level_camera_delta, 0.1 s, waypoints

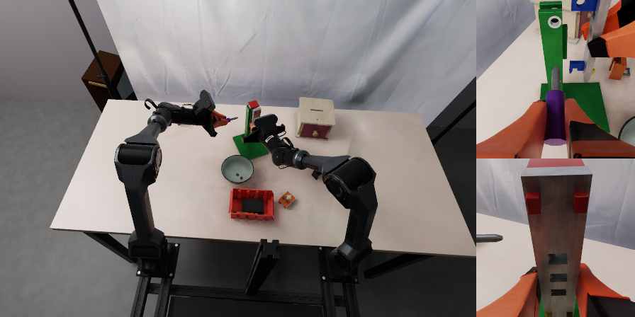R 83 766 652, -34 35 87, 93 0 37, 28. L -41 753 660, 81 49 31, 36 0 -93, 15. Camera 943, 2 84 54, 100 -2 0

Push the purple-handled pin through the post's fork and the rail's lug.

R498498508501499500472 L500500501500500500485
